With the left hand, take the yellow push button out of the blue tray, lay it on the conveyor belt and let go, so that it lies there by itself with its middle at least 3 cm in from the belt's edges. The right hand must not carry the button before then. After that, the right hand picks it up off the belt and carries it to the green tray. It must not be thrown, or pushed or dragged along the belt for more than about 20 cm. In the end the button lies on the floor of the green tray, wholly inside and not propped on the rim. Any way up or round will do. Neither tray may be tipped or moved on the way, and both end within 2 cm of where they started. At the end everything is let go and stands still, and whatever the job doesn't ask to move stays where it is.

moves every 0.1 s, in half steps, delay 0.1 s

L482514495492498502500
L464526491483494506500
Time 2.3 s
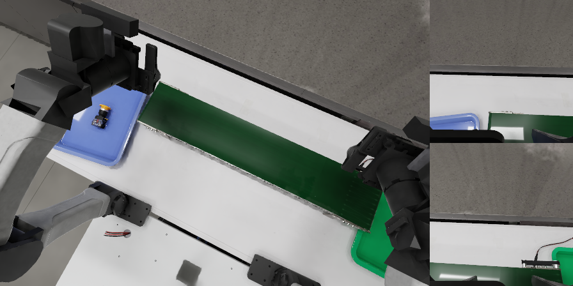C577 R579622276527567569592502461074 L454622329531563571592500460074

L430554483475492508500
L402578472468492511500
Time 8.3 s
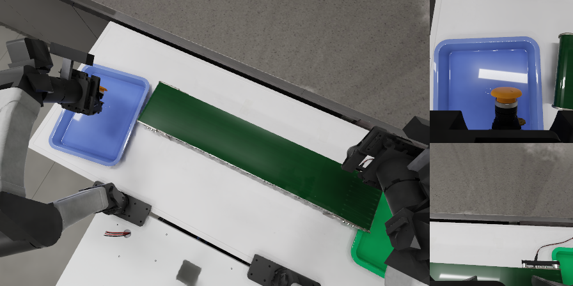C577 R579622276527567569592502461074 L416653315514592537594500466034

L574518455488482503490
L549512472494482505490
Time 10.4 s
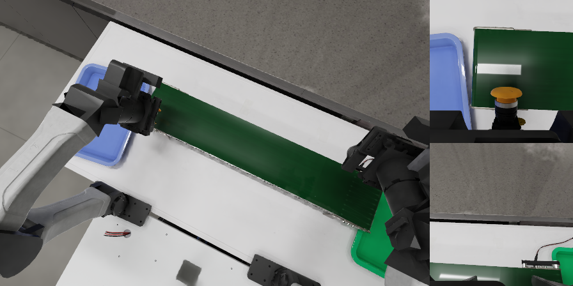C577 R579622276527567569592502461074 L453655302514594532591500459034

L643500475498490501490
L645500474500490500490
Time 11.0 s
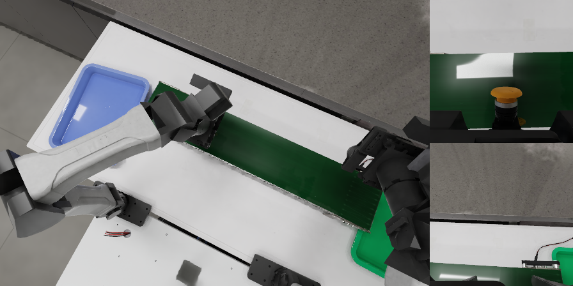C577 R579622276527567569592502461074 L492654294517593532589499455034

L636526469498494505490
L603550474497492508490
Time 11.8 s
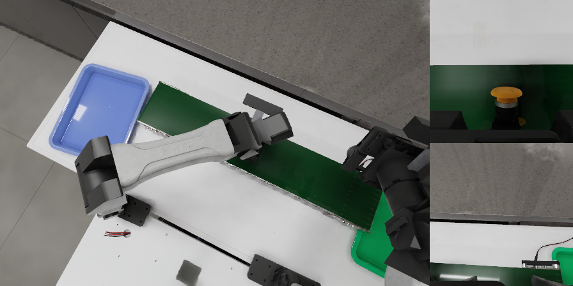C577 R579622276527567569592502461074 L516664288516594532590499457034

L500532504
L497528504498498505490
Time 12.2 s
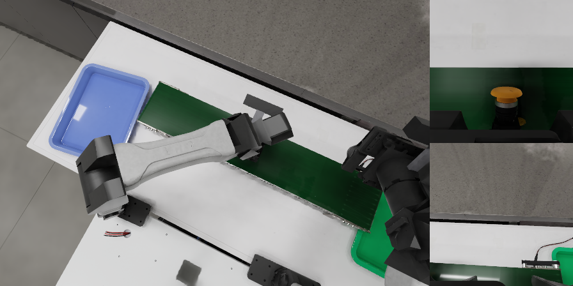C577 R579622276527567569592502461074 L516666289516593532590499457034

L494514501498500505522
L496508500499500503522
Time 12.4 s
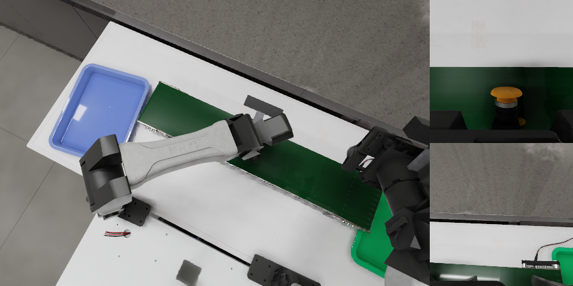C577 R579622276527567569592502461074 L516667289515594532590500457043

L495506498
L497502499
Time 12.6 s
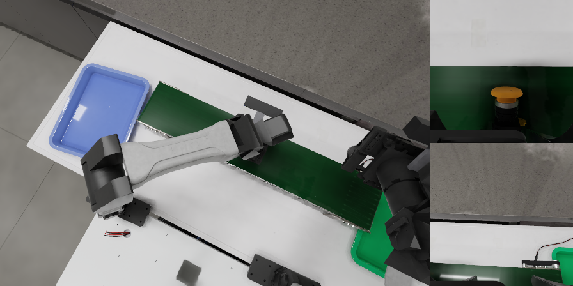C577 R579622276527567569592502461074 L516668289514594531590500457057

L496502500
L496502500
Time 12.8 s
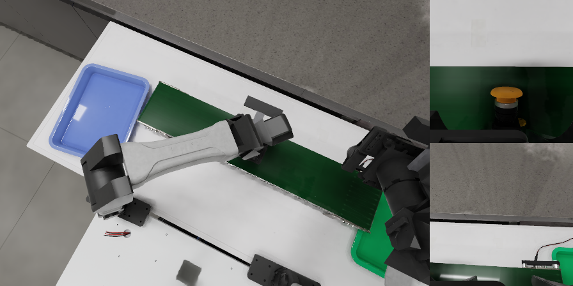C577 R579622276527567569592502461074 L516668289514594531590500457057

L497502499
L494482492498500501518
L490462485498500501518
L479420475499500503512
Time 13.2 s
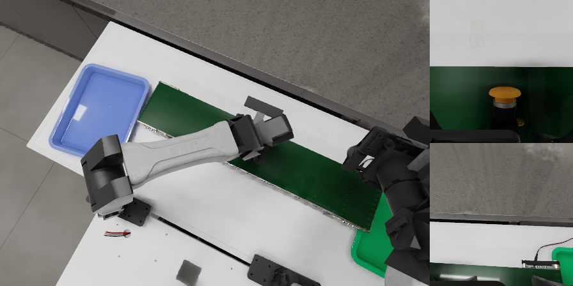C577 R579622276527567569592502461074 L516668288514594531591501458076

L476380465
R479508503493500503500 L452352474
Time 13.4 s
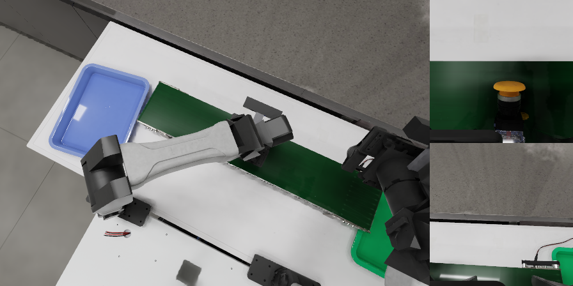C577 R579622276527567569592502461074 L514664286510595530590504457075

R458518505484502508500 L423344484503500492500
R419536508476502510500 L382382513502498495500
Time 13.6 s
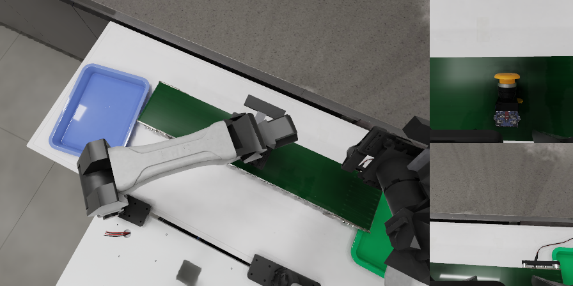C577 R577622277526568569593503462074 L511654284513594531590502457075

R393556508470506512500 L359424540
R375572503467510514500 L346470557
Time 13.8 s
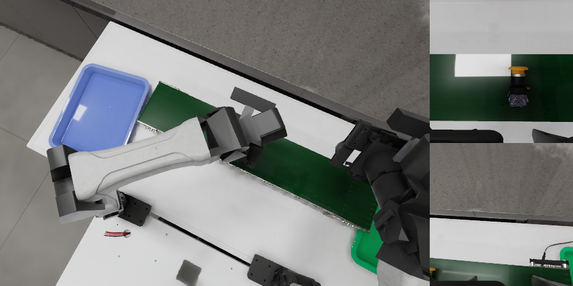C577 R568624280522571566594503466074 L501646287514593533591501459075

R373576500464516513500 L353490558496506502500
R376576500465518510500 L370490557498510496500
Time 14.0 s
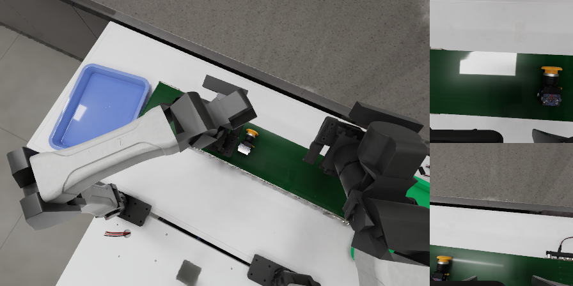C577 R555630281519577560594503467074 L486647293508595531593505463075

R377572504467520509500 L385482556502514490500
R377568504469522509500 L406478553503516488500
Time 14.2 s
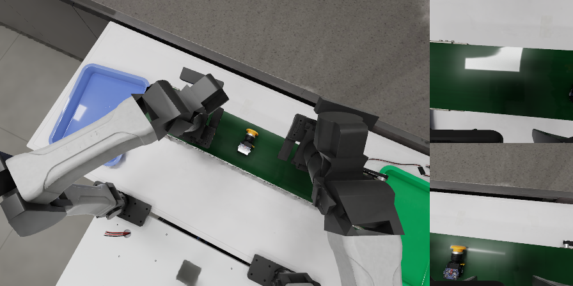C577 R543635282517583553594503466074 L474648298507595530593505464075

R380564505470522508500 L419478548505516487500
R393558503470520508500 L444480536505518488500
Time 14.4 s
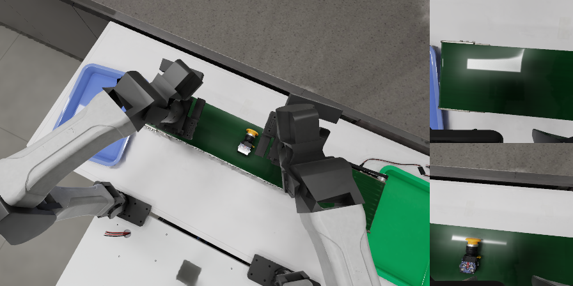C577 R532640284516587547593502464074 L465647302507595530593505464075

R404552500470518508500 L459482526504516489500
R431542496470518508500 L485480514504516489500
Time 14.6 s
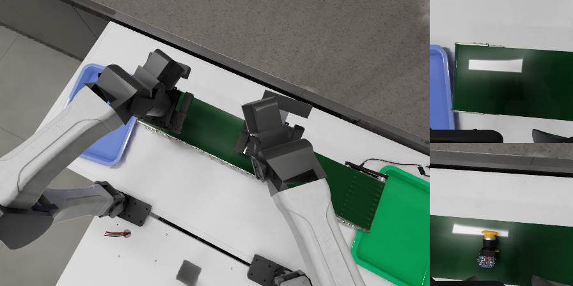C577 R522644285515590541593502463074 L460647305508595530593504463075

R448534494470516508500 L501480506505512488500
R473524486477512507500 L507480501506510490500
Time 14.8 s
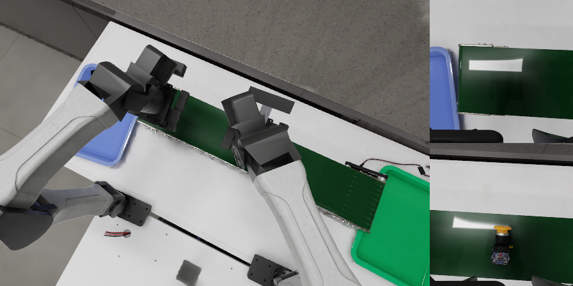C577 R517646286514592535591501460074 L459648306509595529592504461075

R488516484482508504500 L509480500506508490500
R498512479487504502500 L509480500506506490500
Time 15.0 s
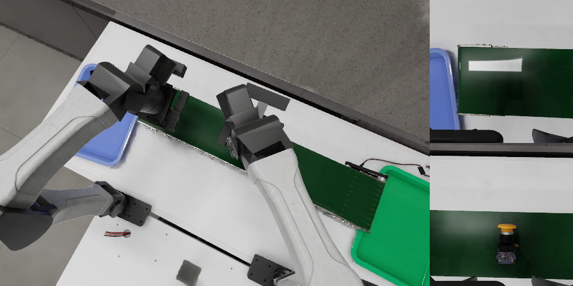C577 R516647286514594532590501457074 L459648306509595529591504460075

R499510485489502501500 L509480500506506490500
R497510490491502500500 L506482499505504491500
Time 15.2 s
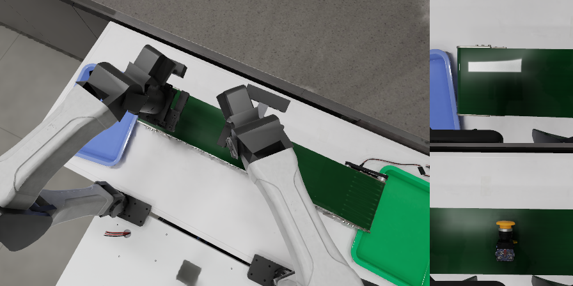C577 R516647286514594531590501457074 L460647306511595530591502458075

R497510490491502500500 L504488500
R499508494494502501500 L503496501
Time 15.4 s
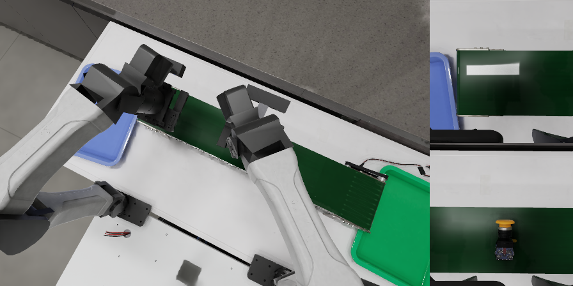C577 R516647285514595530590500457074 L460645305514594531590501457075

R500508496
R501504497
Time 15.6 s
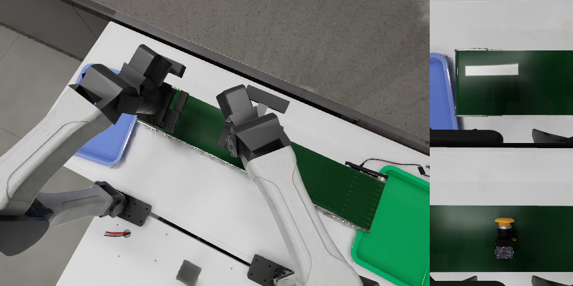C577 R516648285514595528590500456074 L460645305514594531590501457075

hold
hold
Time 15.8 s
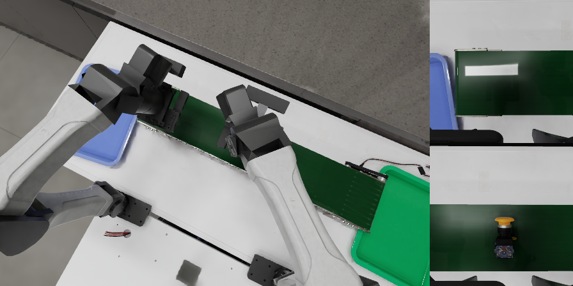C577 R516648284514595528590500456074 L460645305514594531590500457075

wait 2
R503520501
R504536505
R508566512
R512582521
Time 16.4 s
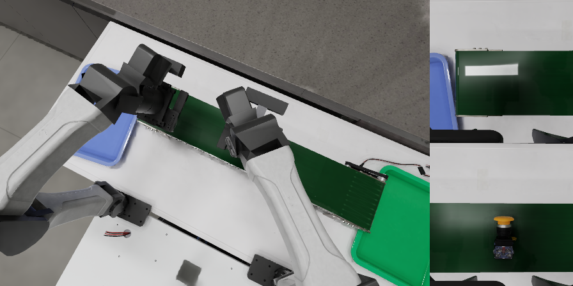C577 R516652284514595526590499456074 L460645305514594531590500457075

R512578530
R510568535507498501500
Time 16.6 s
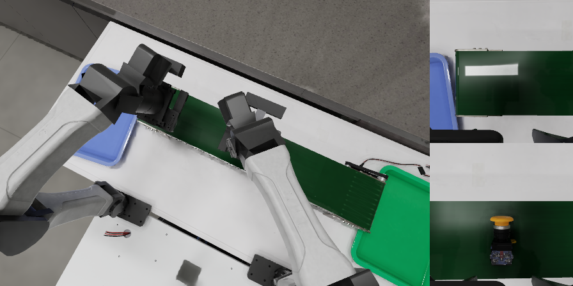C577 R518660284515596524589497455074 L460645305514594531590500457075

R506548535510498502500
R502534532510498502500
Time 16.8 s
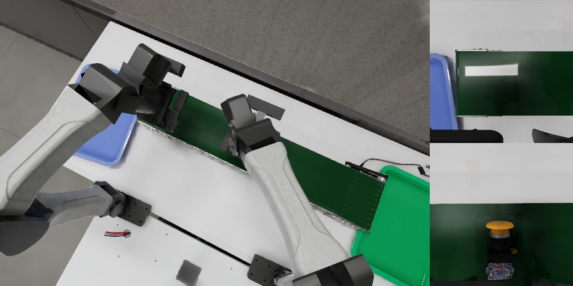C577 R518664286515596524589498455074 L460645306514594531590500457075

R503524525507498501500
R505522520505498502500
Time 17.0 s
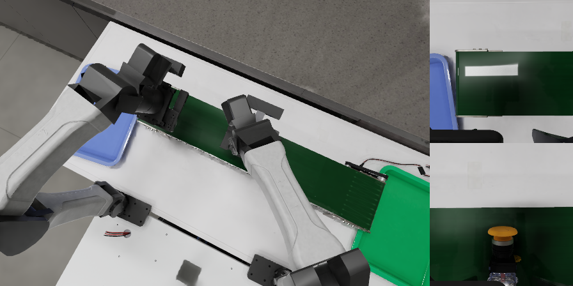C577 R518666287514595526589499455074 L460645306515594531590500457075

R506516513
R506512508
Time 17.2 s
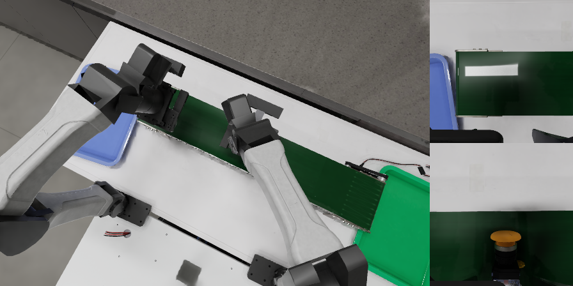C577 R518667288514595527589500455074 L460645306514594531590500457075

R505508506
R506508504
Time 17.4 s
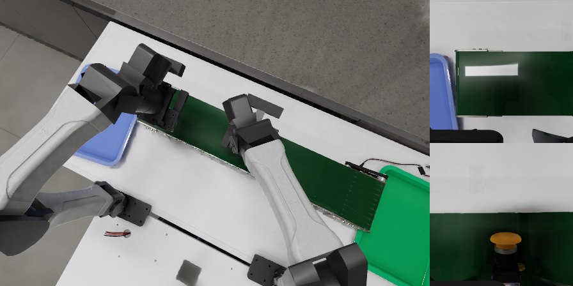C577 R518667289514595527589500455074 L460645306514594531590500457075

R505508502
R505508502
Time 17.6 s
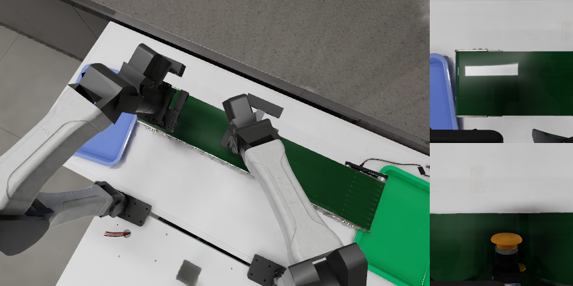C577 R518667289513595527589500455074 L460645306514594531590500457075

R505506502501498497460
R503502501502498499460
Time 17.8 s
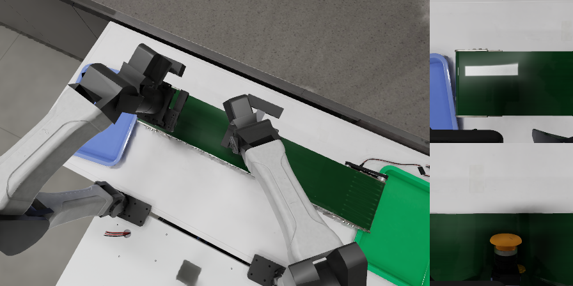C577 R518668289514595527590500456060 L460645306514594531590500457075

R503500501500498500460
R502500499499500498461
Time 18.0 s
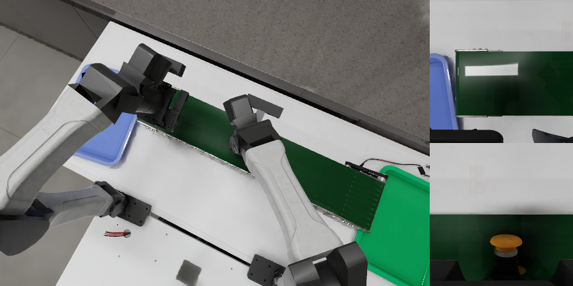C577 R518668289513595528590500456034 L460645306514594531590500457075

R504500498499500498466
R502500499499500498466
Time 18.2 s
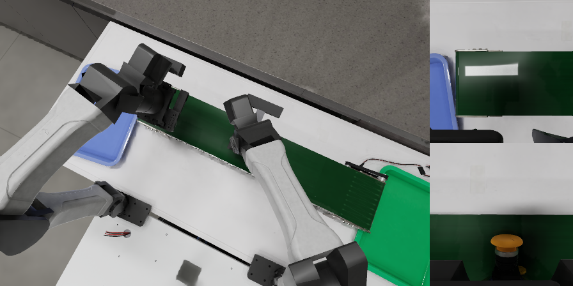C577 R518668289513595528590500456034 L460645306514594531590500457075

R502500499499500498466
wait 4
R504478498
R505456497
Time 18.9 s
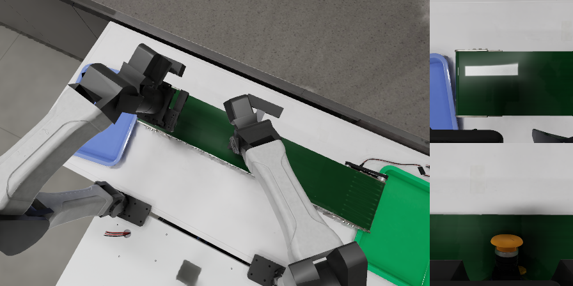C577 R519668289513595528590500456034 L460645306514594531590500457075

R535430485500502500490
R564408476504504500490
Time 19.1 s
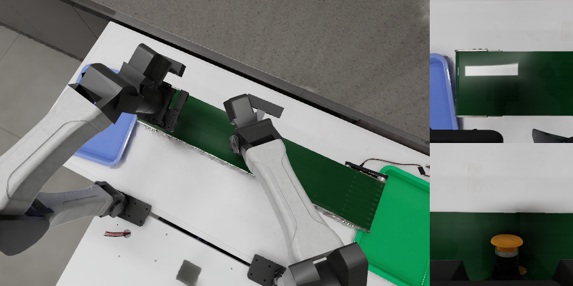C577 R519666288514596526590498457034 L460645306514594531590500457075

R604418454505512502490
R624428440508518503490
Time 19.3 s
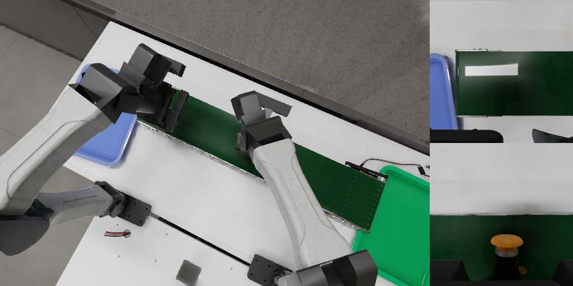C577 R527661286516595525588498453034 L460645306514594531590500457075

R631458425505520502490
R628482424502520504490
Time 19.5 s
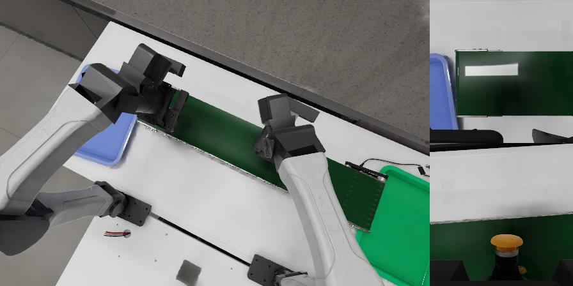C577 R540656280519595525584498446034 L460645306514594531590500457075

R623494429502518504490
R622492436506518504490
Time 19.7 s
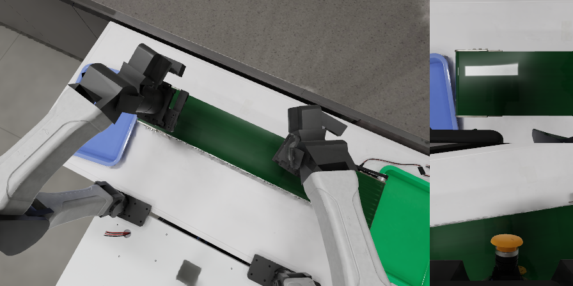C577 R552658273520596520579496439034 L460645306514594531590500457075

R621486443511516504490
R620484450512514503490
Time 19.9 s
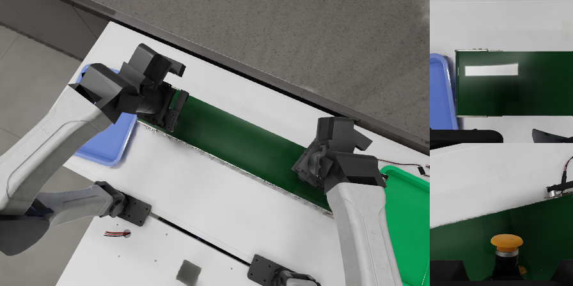C577 R563658266521596517574496433034 L460645306514594531590500457075

R622486454514514502490
R624490453513514500490
